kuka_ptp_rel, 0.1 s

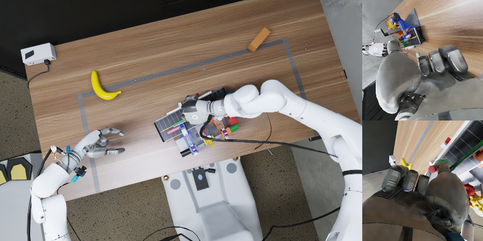R joints 12 -43 -69 -97 -67 52 8, 542 13 181, 60 -1 -80, -5 -100 -2, 19, tips -60 -149 228, -58 -176 228, -28 -145 132, -7 -147 129, 13 -153 122. L joints 52 69 2 -88 -31 6 -59, 476 305 219, -43 -75 -50, 79 -4 -62, 61, tips -73 133 219, -76 208 220, -33 152 123, -12 154 120, 8 159 113. Camera 404 98 1133, 10 -3 -99, -28 -96 0

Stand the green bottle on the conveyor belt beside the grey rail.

R: PTP_REL {A1 -0.05, A2 1.07, A3 -0.19, A4 0.01, A5 0.58, A6 -0.60, A7 1.31}
R: GRIP(0.0)
L: GRIP(62.5)
